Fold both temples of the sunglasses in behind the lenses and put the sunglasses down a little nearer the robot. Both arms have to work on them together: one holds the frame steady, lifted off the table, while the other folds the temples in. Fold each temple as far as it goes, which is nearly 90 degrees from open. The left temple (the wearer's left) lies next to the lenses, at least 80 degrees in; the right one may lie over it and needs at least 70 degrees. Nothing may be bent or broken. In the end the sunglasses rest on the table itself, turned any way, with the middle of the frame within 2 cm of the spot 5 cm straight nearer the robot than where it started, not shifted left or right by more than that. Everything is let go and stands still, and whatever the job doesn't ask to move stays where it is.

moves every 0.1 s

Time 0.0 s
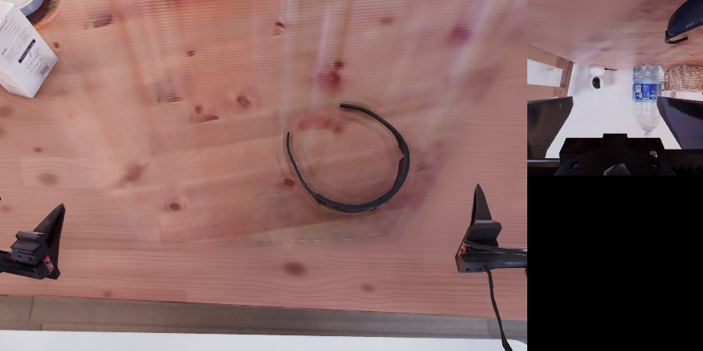C571 R568624288503538592400506500088 L432636288529549582405520522088

R496501501494505503472
R492502501489510506472
R491499502488515508484
R492498503489517510500
R490500503488517510500
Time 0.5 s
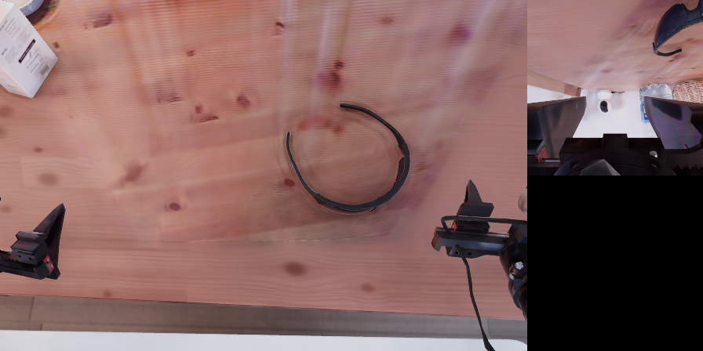C571 R562625288510557582401499513060 L432636288529549582405520522088

R489502502487517510500
R487503502487517509500
R486504501487517509500
R486505501487516509500
R486506501486516508500
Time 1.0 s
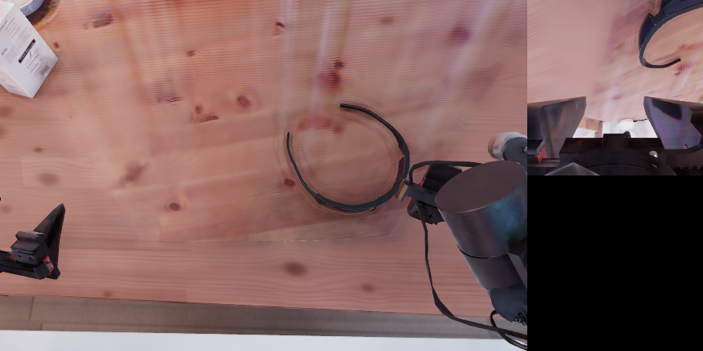C571 R554627290518575563408491537060 L432636288529549582405520522088

R484508500485515508500
R483509499485515509500
R484509498485515509500
R484510498485515508500
R485511498485515507500
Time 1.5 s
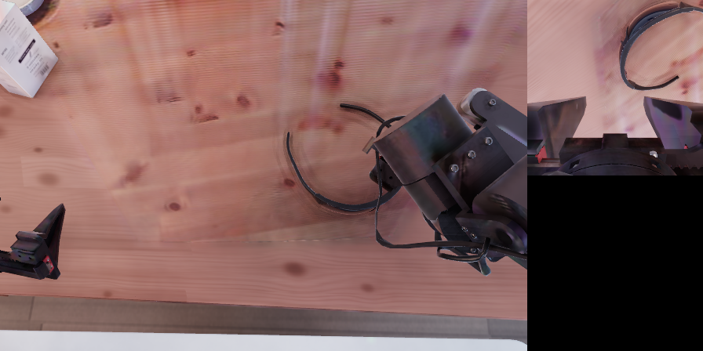C571 R546631291517589542418489557060 L432636288529549582405520522088

R486511498485514507500
R488511498485514508500
R490511497485513507500
R494508497489509504500
R496507496491508503500
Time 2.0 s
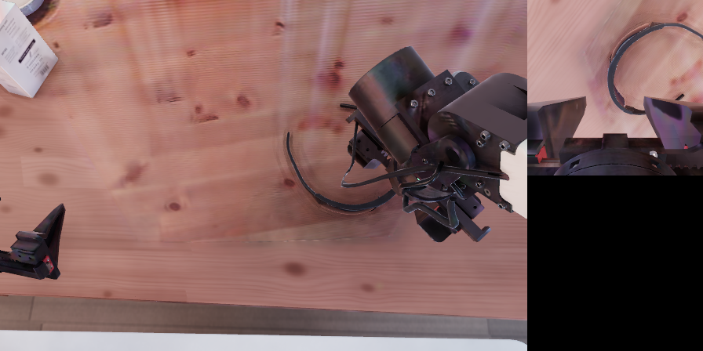C571 R538635291510598519433492574060 L432636288529549582405520522088

R497507497491508503500
R497507497490509503500
R498505497492507502500
R499505496492507502500
R498506496490508503500
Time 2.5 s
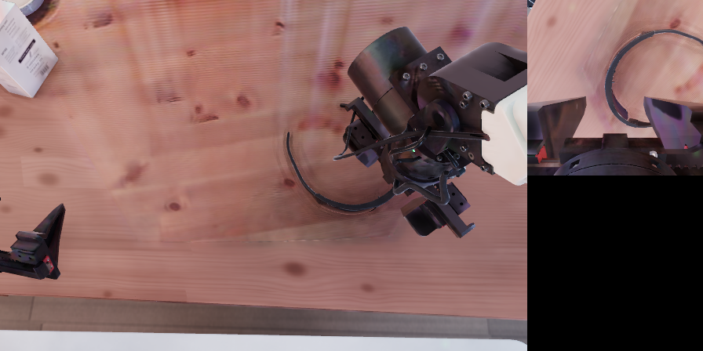C571 R536638292504600507443496582060 L432636288529549582405520522088

R498508496489509503500
R499506496492506502500
R502503496496503500500
R503501497
R503501497
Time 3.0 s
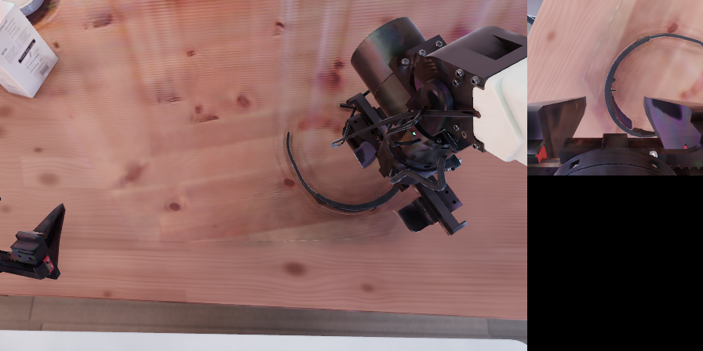C571 R535639291500600500448500585060 L432636288529549582405520522088

R503501497
R503501497
R503501497
R502500498
hold
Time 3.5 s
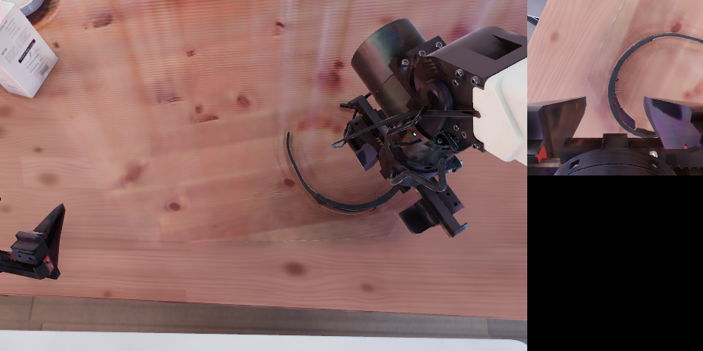C571 R535639291501600499449501586060 L432636288529549582405520522088

hold
hold
hold
R503512501
R506522502
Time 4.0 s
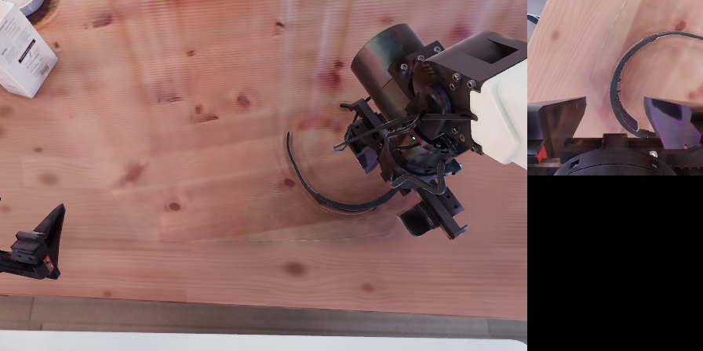C571 R536642290502600498449503586060 L432636288529549582405520522088

R506524503
R504519505
R502511504
R500509503501499501488
R500509502501499500488
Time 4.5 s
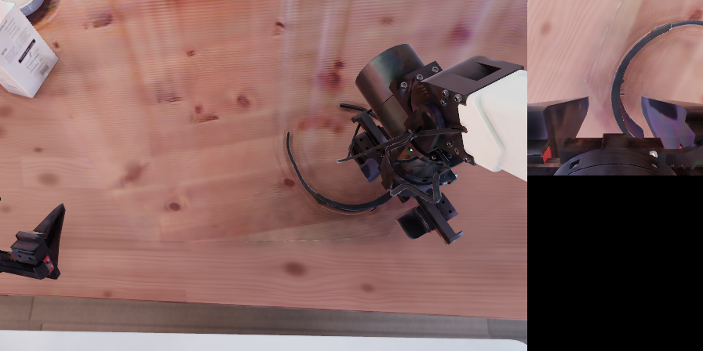C571 R538649291502600498449502586052 L432636288529549582405520522088

R500510501500499500494
R500509502
R499506502
R499506501501499501485
R500507501501499501485
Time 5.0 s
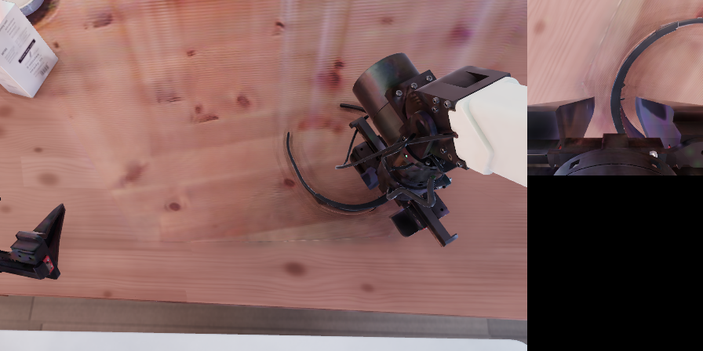C571 R538653291502600498449503586039 L432636288529549582405520522088

R500507501500499500492
R499504502500500501471
R499502501501500501472
R499500501501500501485
hold
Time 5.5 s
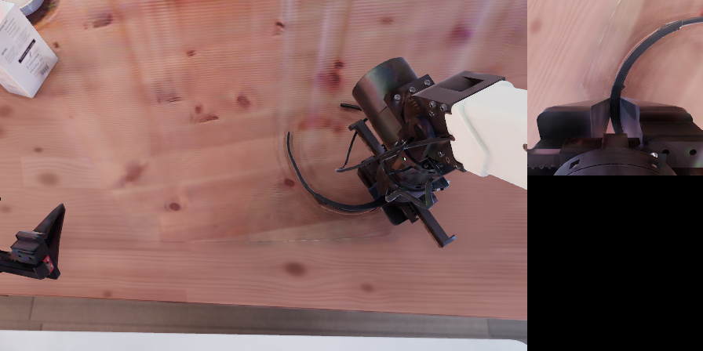C571 R538654291502600498449502586008 L432636288529549582405520522088

hold
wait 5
R499493500 L510499506502508500460
R499486500 L521498512503516500460
R500487500500493500500 L531491518507522499460
R500491499499486499500 L535483523511523499460
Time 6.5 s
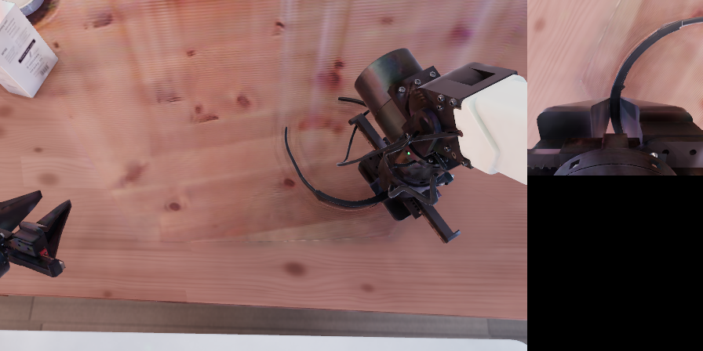C571 R538650291501600499445501583008 L439640290544551574410522538035

R501494498499483499500 L537481525512523499460
R500494499499482500500 L537480526512522499473
R500495499499487500500 L527482520510515499493
R500495500500488500500 L527484519509514499500
R499495500500487500500 L532486520508516499500
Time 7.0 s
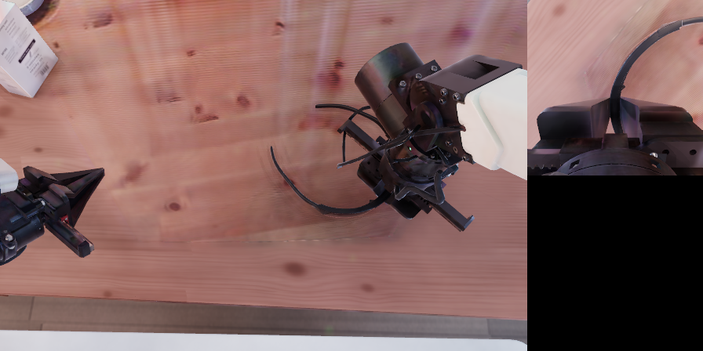C571 R538648291501600499427502569008 L453637298563546562424520562000

R499495500500488500500 L530487519508515498500
R499495500500488500500 L531487519508515498500
R499495500500486499500 L534489519507517499500
R498495500500487500500 L531489517507516499500
R498495500500487500500 L532491516507516498500
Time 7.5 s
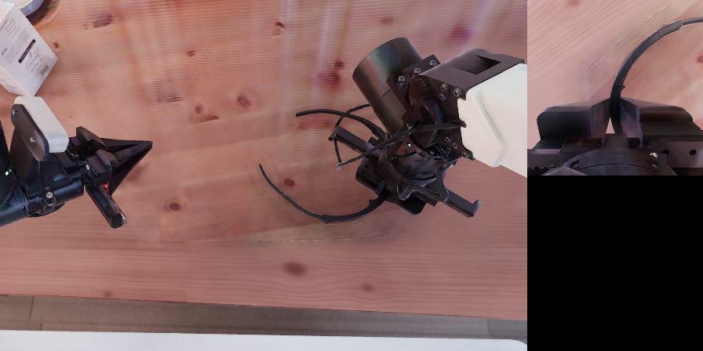C571 R537647291501600500415501553008 L467635306577541549441517579000

R498495501500487500500 L535493517506517498500
R497495501500488500500 L532492515506516498500
R497496501500487499500 L533493514506516499500
R496496501499486499500 L536496513505518499500
R497497501500488499500 L531497511504515499500
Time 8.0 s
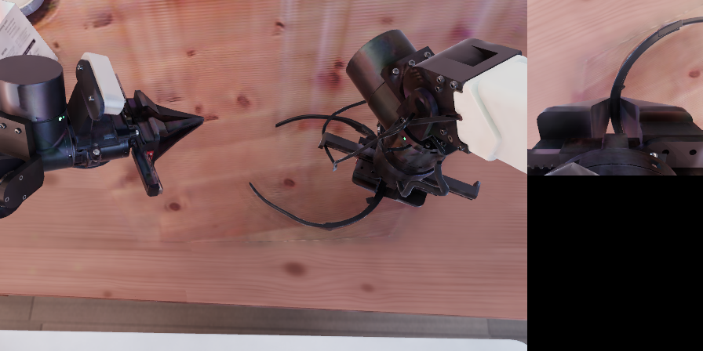C571 R536645292501600500407501536008 L482634313587538531462513592000

R498498500500487499500 L531498509504516499500
R498498501500485499500 L534499510505518499500
R498498502500488499500 L528499507504516499500
R498498502500488499500 L524501504503515499500
R498499501500489499500 L523502503503515498500
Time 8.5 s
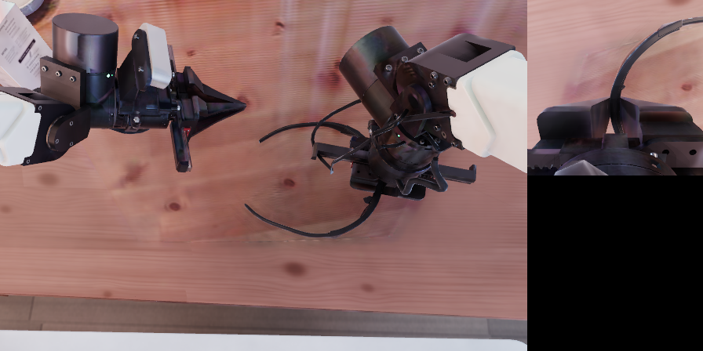C571 R535644292501600500402501519008 L494634318592536514481509598000

R499499501500489500500 L522502502503514498500
R499499501500492500500 L517501501503511499500
R499499501500495500500 L514501500503510499500
L513501499502509499500
L512502498501509499500
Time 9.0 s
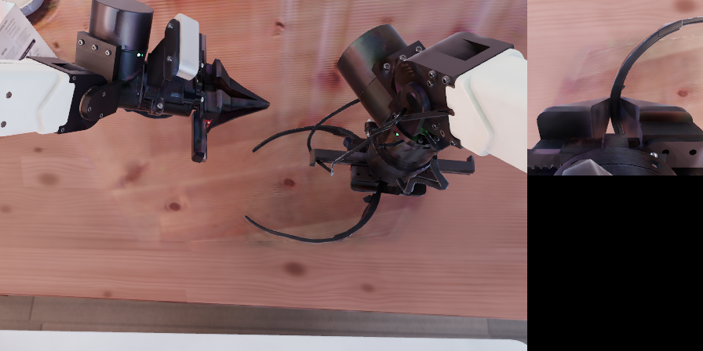C571 R534644293501600500400501508008 L502636319593536500498506600000

L511501498501508498500
L510501498501508498500
L510501498502508498500
L510501498502508499500
L507501498501505499500
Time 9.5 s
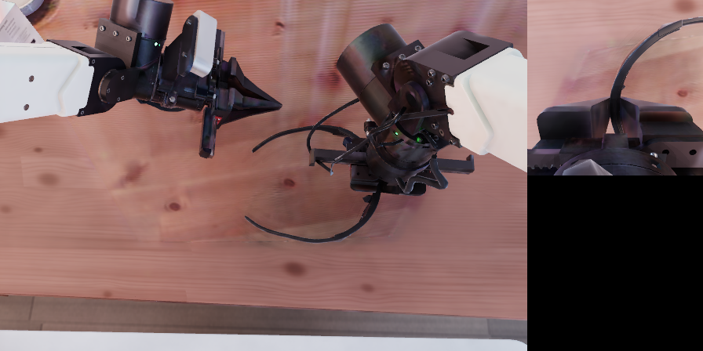C571 R534644293501600500400501508008 L505637319593536492507504600000

L504500498500503499500
L503499499
L503499499
L503499499
L503499499500502498500
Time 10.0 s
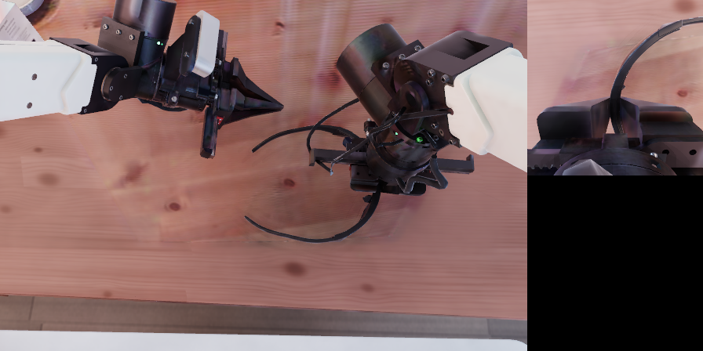C571 R534644293501600500400501508008 L506637319593535491508504600000

L502499499
hold
hold
hold
hold
L511502500
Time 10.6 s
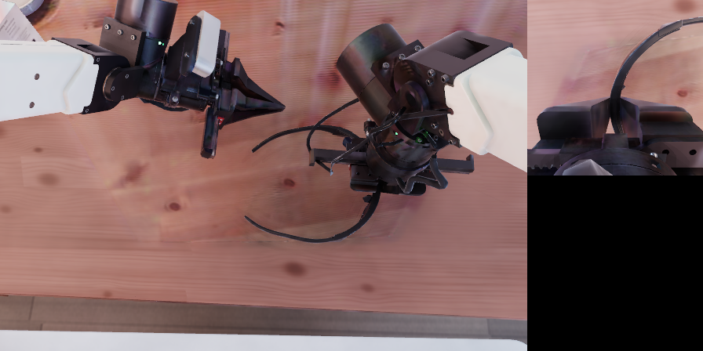C571 R534644293501600500400501508008 L506637319593534490509504599000

L522504500
L522507495
L515509493
L506507487
L501506482
